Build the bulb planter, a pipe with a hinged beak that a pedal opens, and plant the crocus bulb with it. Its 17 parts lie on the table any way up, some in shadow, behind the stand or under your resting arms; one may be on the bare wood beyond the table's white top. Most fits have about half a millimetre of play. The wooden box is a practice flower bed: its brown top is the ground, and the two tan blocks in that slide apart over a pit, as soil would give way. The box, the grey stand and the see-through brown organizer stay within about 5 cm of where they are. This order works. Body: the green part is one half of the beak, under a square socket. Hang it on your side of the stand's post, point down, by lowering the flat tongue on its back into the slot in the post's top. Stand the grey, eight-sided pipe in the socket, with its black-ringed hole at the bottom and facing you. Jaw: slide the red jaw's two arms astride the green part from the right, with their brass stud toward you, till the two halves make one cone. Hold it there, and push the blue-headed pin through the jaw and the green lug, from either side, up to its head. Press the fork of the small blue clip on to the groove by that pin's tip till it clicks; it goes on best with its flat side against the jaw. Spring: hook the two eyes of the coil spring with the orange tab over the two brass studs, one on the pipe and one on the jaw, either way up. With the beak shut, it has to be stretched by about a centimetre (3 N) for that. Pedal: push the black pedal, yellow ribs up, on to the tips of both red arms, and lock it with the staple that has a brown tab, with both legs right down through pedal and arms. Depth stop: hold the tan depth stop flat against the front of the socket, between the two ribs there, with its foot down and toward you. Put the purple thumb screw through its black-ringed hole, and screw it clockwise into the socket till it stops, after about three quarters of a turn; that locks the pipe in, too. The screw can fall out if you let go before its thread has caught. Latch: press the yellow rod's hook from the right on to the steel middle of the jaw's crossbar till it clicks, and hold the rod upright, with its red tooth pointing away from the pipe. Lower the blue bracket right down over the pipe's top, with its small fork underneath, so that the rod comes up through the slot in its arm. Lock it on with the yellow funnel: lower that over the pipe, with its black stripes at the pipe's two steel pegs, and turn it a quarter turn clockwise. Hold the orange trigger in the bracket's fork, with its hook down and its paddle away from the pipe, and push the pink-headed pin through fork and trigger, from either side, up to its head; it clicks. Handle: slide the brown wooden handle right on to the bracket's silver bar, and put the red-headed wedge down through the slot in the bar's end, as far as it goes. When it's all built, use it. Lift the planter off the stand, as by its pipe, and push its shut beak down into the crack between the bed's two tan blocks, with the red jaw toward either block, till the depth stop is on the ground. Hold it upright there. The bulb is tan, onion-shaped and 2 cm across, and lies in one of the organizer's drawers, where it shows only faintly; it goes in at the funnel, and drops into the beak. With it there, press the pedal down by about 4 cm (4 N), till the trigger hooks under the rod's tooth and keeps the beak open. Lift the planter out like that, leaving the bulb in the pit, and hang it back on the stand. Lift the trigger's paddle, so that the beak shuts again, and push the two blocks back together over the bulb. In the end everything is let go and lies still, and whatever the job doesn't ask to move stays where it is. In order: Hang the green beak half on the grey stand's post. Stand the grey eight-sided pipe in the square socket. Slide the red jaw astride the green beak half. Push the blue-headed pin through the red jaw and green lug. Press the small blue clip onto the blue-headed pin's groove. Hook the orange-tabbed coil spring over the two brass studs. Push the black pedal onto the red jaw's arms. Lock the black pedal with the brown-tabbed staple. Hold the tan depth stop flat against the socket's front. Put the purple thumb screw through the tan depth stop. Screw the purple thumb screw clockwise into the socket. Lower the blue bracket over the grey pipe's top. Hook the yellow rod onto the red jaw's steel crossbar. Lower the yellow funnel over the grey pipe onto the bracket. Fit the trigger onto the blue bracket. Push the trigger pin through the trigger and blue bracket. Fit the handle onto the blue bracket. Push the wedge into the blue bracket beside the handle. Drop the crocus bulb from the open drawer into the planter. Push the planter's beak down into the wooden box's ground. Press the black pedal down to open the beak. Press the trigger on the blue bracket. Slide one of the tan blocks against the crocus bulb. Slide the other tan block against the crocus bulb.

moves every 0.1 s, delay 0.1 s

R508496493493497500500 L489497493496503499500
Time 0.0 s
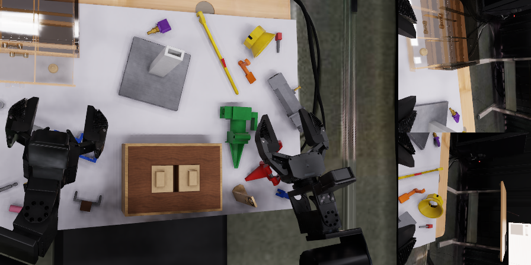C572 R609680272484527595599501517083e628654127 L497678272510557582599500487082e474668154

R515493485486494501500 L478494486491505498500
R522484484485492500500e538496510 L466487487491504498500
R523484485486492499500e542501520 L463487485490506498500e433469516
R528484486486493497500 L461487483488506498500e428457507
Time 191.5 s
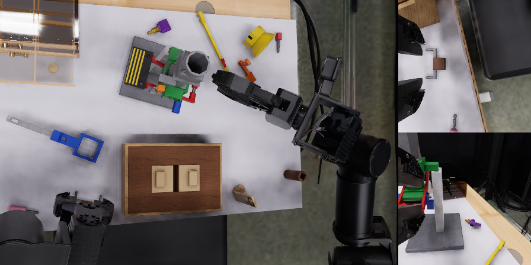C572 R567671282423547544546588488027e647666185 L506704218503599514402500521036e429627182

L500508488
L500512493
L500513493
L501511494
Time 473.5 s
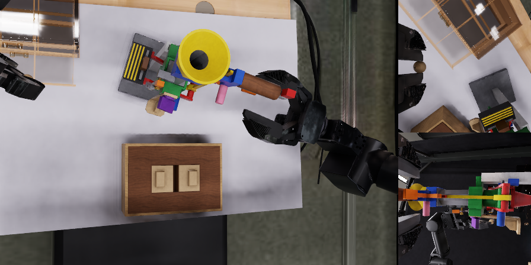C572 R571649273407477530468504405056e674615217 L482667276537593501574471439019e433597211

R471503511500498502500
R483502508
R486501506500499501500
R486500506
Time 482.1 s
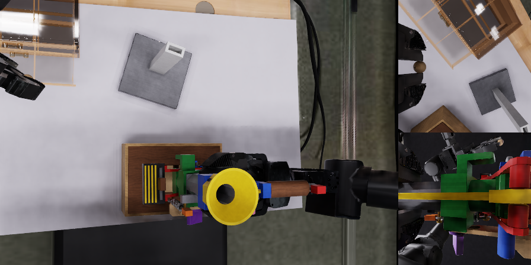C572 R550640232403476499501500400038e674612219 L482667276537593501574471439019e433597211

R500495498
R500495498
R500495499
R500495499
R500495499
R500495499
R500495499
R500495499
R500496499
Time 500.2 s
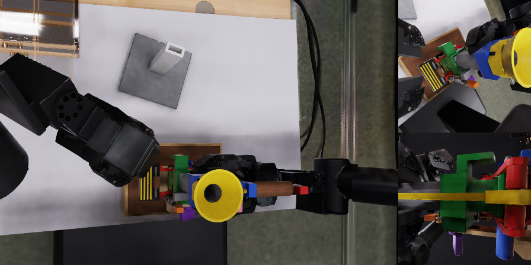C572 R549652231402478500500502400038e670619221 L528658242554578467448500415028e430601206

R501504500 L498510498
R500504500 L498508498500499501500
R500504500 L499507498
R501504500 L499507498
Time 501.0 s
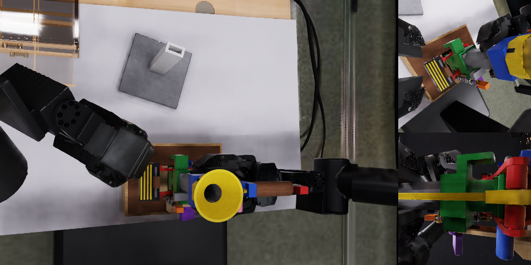C572 R549652231402478500500502400038e670619221 L526663241553579469450499413028e429602205

R501504500
R500504500
R500504500
R501504500
R501504500
R500504500
R500504500
R501504500
R501504500
R500504500
R500504500
R501504500 L505507496500500500472
R501504500 L509513494501500500472
R500504500 L508513493500500501479
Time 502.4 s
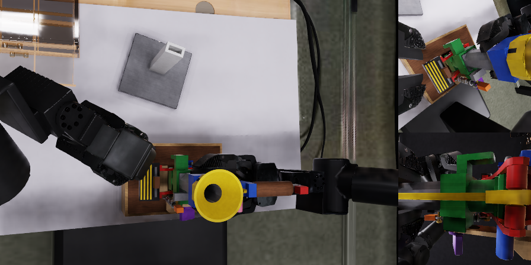C572 R549652231402478500500502400038e670619221 L528666240553579470450500413004e430603205

R500504500 L507510495
R501504500 L507509496
R501504500 L505509495
R500504500 L504507496
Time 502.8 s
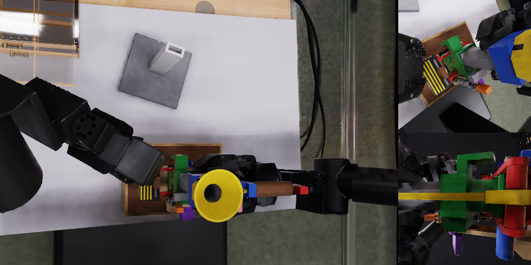C572 R549652231402478500500502400038e670619221 L531670239553579470450500413000e430604207

R500504500 L503505497
R501504500 L503505498
R501504500 L504506498
R500504500 L504506497
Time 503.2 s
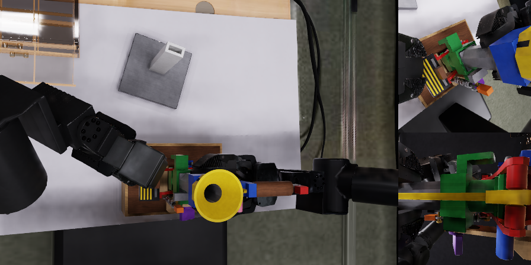C572 R549652231402478500500502400038e670619221 L532672238553579470450500413000e431605208

R500504500 L503504498
R501504500
R501504500
R500504500
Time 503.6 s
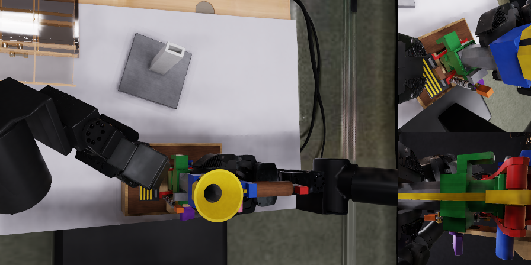C572 R549652231402478500500502400038e670619221 L533673237553579469450500413000e431606207

R500504500
R501504500
R501504500
R500504500
R500504500
R501504500
R501504500
R500504500
R500504500
R501504500
R501504500 L498504499501500495500
R500504500 L496509499502500490500
R500504500 L493514498500500488500
R501504500 L494515498499500488500
R501504500 L494515499498499488500
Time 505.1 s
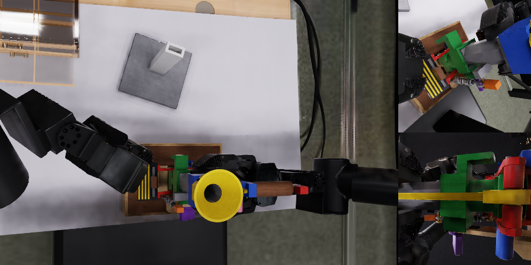C572 R549652231402478500500502400038e670619221 L532676237565570470450510414000e429608202

R500504500 L495515499498499488500
R500504500 L495516499499499489500
R501504500 L496516499499499489500
R501504500 L497511499499499494500
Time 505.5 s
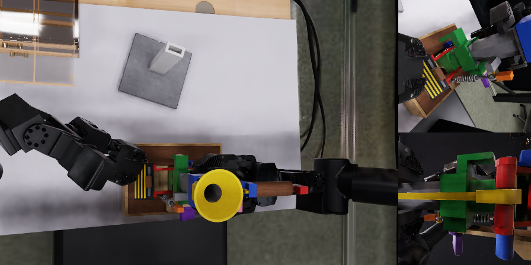C572 R549652231402478500500502400038e670619221 L531681237576557471453518414000e428611200

R500504500 L498511498499500495500
R500504500 L500509499500500493500
R501504500 L499511498499500493500
R501504500 L499507498499500496500
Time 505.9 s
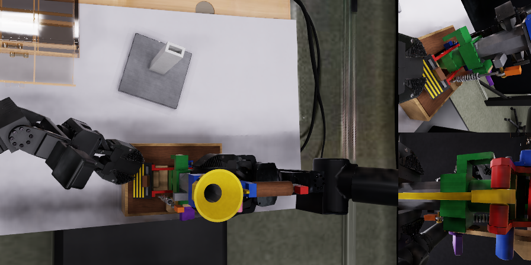C572 R549652231402478500500502400038e670619221 L531684237581550471455522413000e429614200

R500504500 L499506499499500496500
R500504500 L500506499499500494500
R501504500 L500509499499500494500
R501504500 L500508499499500495500
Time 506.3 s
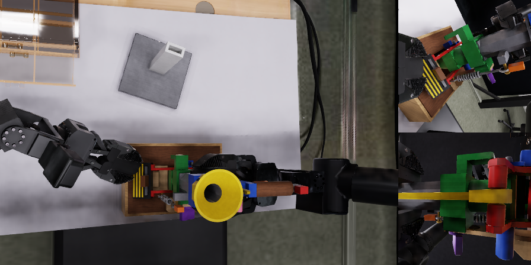C572 R549652231402478500500502400038e670619221 L531686237585544470457525414000e430617202

R500504500 L500505499
R500504500 L500502499
R501504500
R501504500
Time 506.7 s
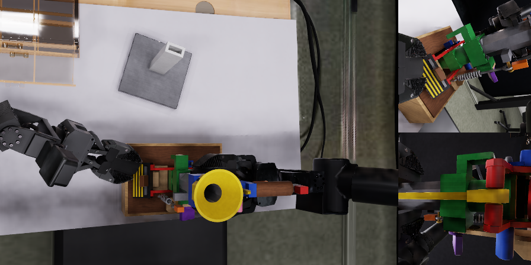C572 R549652231402478500500502400038e670619221 L531688237586542470457526413000e431619203

R500504500
R500504500
R501504500
R501504500
R500504500
R500504500
R501504500
R501504500
R500504500
R500504500 L499497499500500503500
R501504500 L499493499501499507500
R501504500 L499489501502500509500
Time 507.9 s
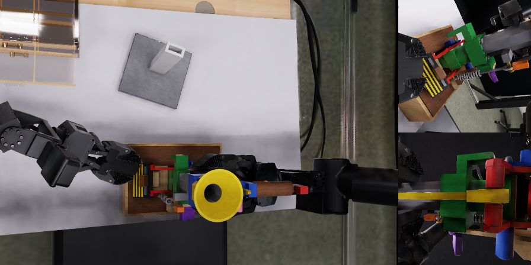C572 R549652231402478500500502400038e670619221 L530687236584546471457523413000e430617202

R500504500 L499487503502500508500
R500504500 L500484504502500511500
R501504500 L501482503502500513500
R501504500 L504478504502500514500
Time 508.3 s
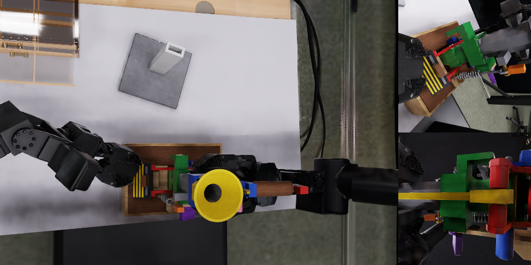C572 R549652231402478500500502400038e670619221 L530683236575559471454515413000e428612199

R500504500 L503478504502500515500
R500504500 L503484504502501508500
R501504500 L502491504
R501504500 L501497502
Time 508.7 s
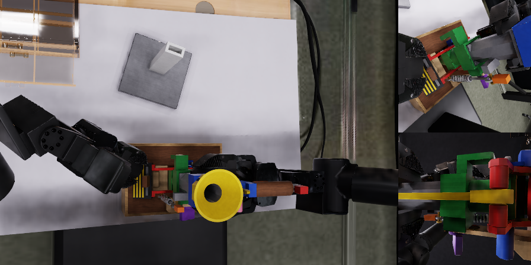C572 R549652231402478500500502400038e670619221 L531678236567569471452510413000e428609200

R500504500 L500498502
R500504500 L500498502
R501504500 L501498502
R501504500 L501498502
R500504500 L500498502
R500504500 L500498502
R501504500 L500498502
R501504500 L500498502
R500504500 L500498502
R500504500 L500498502
R501504500 L500498502
R501504500 L500499502
R500504500
R500504500
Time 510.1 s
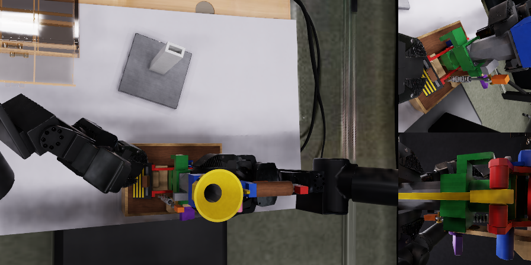C572 R549652231402478500500502400038e670619221 L531678237567569471452510413000e428608199

R501504500
R501504500
R501504500 L491490504
R500504500 L482481507
R500504500 L476479513
R501504500 L474481514
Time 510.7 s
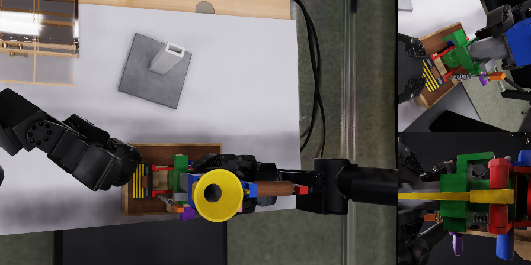C572 R549652231402478500500502400038e670619221 L525672239567568470451510413000e427607197

R501504500 L470489516
R501504500 L467496517500500500500
R500504500 L469501515
R500504500 L469501515
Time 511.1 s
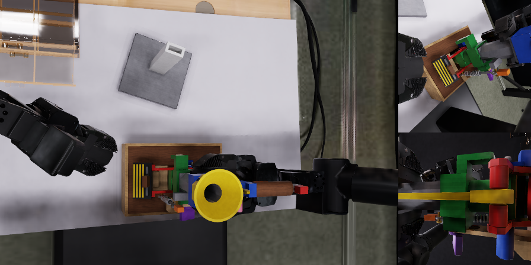C572 R549652231402478500500502400038e670619221 L513670244566568470450510414000e426606194

R501504500 L467501514
R501504500 L469501513
R501504500 L469501512
R500504500 L468501511
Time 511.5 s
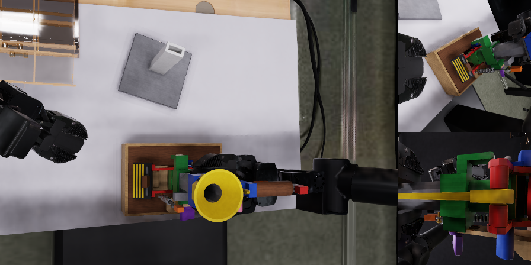C572 R549652231402478500500502400038e670619221 L500669249566568470450510414000e426606193

R500504500 L470501510
R501504500 L482501506
R501504500 L486501505
R501504500 L486501504
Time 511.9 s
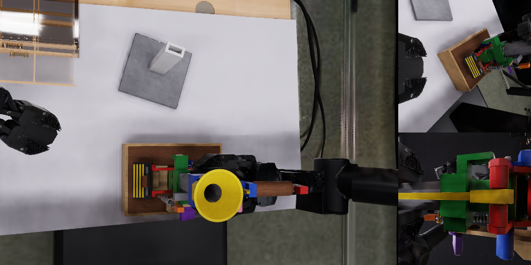C572 R549652231402478500500502400038e670619221 L491669252566568470451510414000e426606194

R501504500 L486501504
R500504500 L489501503
R500504500 L491501502
R501504500 L492501502
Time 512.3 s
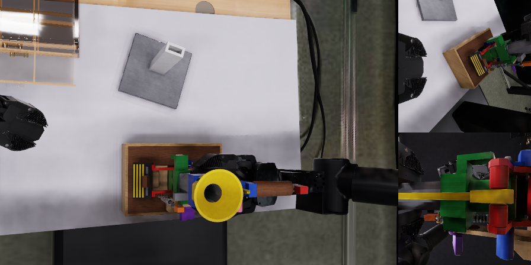C572 R549652231402478500500502400038e670619221 L486669254567569470451510413000e426606194

R501504500 L493501502
R501504500 L494501502
R500504500 L494501501
R500504500 L495501501
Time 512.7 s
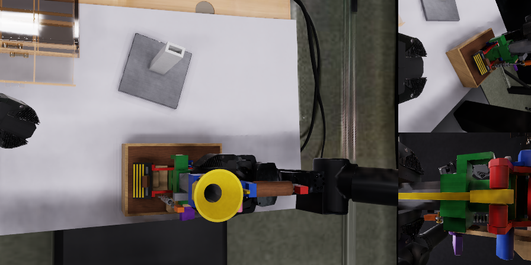C572 R549652231402478500500502400038e670619221 L483669255567568470451510413000e426606195

R501504500 L497501500
R501504500
R501504500
R501504500
